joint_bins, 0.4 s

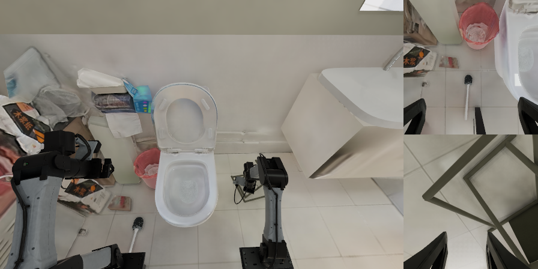R joints -4 145 71 -11 12 -71, 383 -377 208, 8 -22 -97, 91 -39 16, 44. L joints 13 76 98 -84 5 11, 271 353 700, 47 1 -88, 1 -100 -1, 98. Camera -57 -24 1250, 67 -4 -74, -4 -100 1

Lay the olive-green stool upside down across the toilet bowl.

148 147 156 113 144 199 117 128 128 128 128 128 128 255
